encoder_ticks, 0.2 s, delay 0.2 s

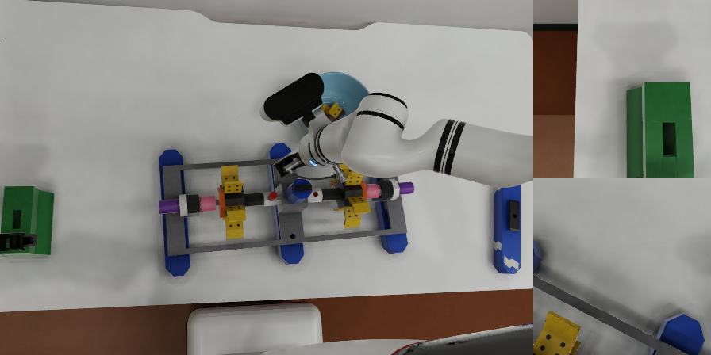R joints 84 111 19 48 83 -52 -145, 373 11 92, 15 9 -98, 56 -83 1, 13. L joints -22 -48 -19 -82 -99 27 176, 240 472 104, 14 0 -99, 0 -100 0, 57. Camera 153 197 892, 23 -17 -96, -5 -98 17
3004,3310,2269,2594,2988,1454,398,13,1800,1507,1828,1112,917,2351,4055,57

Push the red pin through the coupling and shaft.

2954,3190,2285,2679,3026,1446,206,7,1800,1507,1828,1112,917,2351,4055,57
